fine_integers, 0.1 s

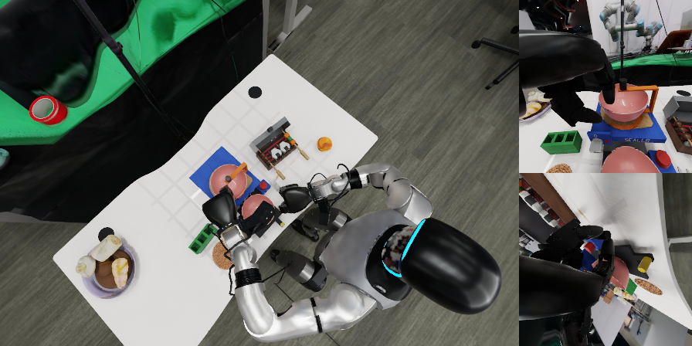R 240 -28 45, 32 -6 -94, 25 97 2, 12, tips -8 78 126, 2 101 124, -44 51 62. L 373 104 200, 8 -26 -96, -78 59 -22, 27, tips -15 -69 126, -14 -105 125, -52 -48 59. Camera 248 129 950, 15 -19 -97, -80 -61 0
23958,-2791,4543,3623,27827,-288,1214,-794,7793,12561,153,10064,12406,-4372,5052,6210,37300,10402,19964,13376,-27613,4188,2673,-1481,-6928,12598,-1355,-10492,12456,-5167,-4754,5855

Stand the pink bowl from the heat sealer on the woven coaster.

24177,-3428,4545,3753,27793,-492,0,-794,7788,12563,151,10071,12408,-4372,5052,6210,37763,10628,20268,13579,-27676,4278,3249,-1473,-6989,12587,-1331,-10416,12439,-5167,-4754,5854
